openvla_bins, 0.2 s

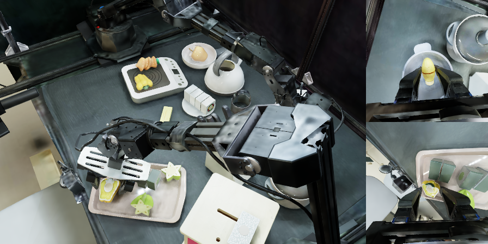R -176 156 772, -28 59 76, 95 28 13, 46. L 286 44 864, 36 80 48, -64 59 -50, 33. Camera 723, 0 -64 -77

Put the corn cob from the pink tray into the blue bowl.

128 128 128 128 128 128 95 128 128 128 128 128 128 73
